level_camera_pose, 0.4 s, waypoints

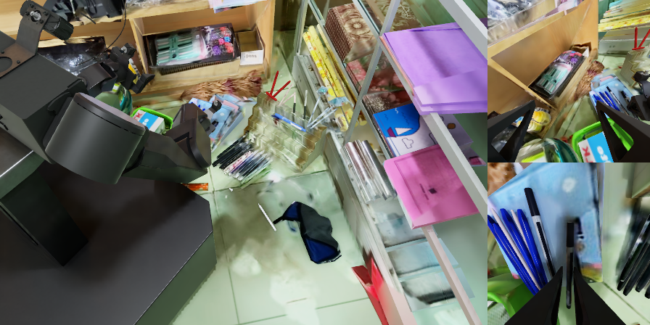R -149 1119 923, 2 93 36, 74 22 -63, 16. L -328 890 1013, 54 39 75, 69 30 -66, 99. Camera 1181, 0 81 58, 100 0 0
R463780481502593536574522437016 L418722503554539575569530434099

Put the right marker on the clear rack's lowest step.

R464780481504594535575520437003
